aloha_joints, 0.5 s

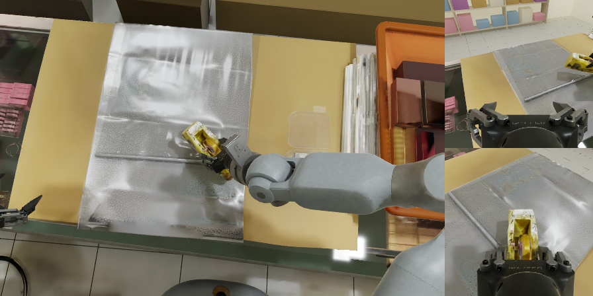R joints -141 -65 82 113 115 -10 28, 476 59 83, 46 47 -75, 74 -67 2, 55. L joints 142 -53 -114 -123 -52 35 52, 301 454 223, 75 -31 -58, -39 -92 -1, 102. Camera 103 -9 1155, 33 3 -94, 10 -100 0
[2.480, -0.921, -1.983, -2.138, -0.912, 0.607, 0.904, 1.00, -2.462, -1.130, 1.432, 1.978, 2.011, -0.181, 0.497, 0.54]

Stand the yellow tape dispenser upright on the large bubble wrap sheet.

[2.480, -0.921, -1.983, -2.138, -0.912, 0.607, 0.904, 1.00, -2.412, -1.171, 1.351, 2.113, 1.841, -0.205, 0.317, 0.13]
